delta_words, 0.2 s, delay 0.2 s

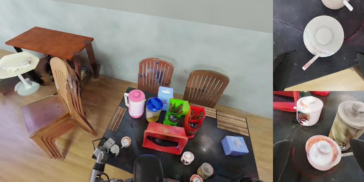R 415 1040 180, 9 40 91, 99 -8 -7, 81. L -162 1052 374, 29 88 37, 79 0 -62, 82. Camera 1151, 2 74 67, 100 -2 0

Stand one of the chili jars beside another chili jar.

R right 6 down 13 near 24 tipnear 2 cw 4 tipleft 5 open 1 L right 0 tipaway 0
